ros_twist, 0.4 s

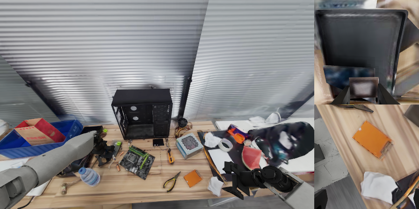R 313 -285 220, 21 45 -87, 90 -43 0, 89. L 538 474 36, 1 5 -100, -99 13 -1, 28. Base. Camera 154 60 877, 74 0 -67, 0 -100 0

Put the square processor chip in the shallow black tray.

right_twist: {linear: {x: 0.000, y: 0.000, z: 0.000}, angular: {x: 0.00, y: 0.00, z: 0.00}}
right_gripper: {position: 0.089}
left_twist: {linear: {x: 0.000, y: 0.000, z: 0.000}, angular: {x: 0.00, y: 0.00, z: 0.00}}
left_gripper: {position: 0.069}
cmd_vel: {linear: {x: 0.000, y: 0.000}, angular: {z: 0.000}}
